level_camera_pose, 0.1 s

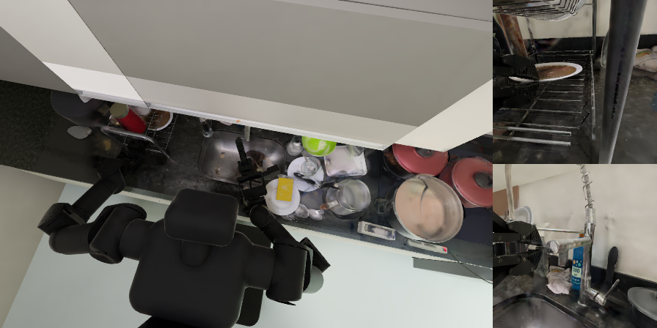R -38 953 411, -24 15 96, 13 98 -12, 7. L -499 1120 528, 17 46 87, -9 89 -45, 3. Camera 1340, 0 95 30, 100 0 0
R491738353476515596513598488007 L375780382517546587491589455003

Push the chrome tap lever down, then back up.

R491738353475515596513598488000 L375780382517546587491589455000
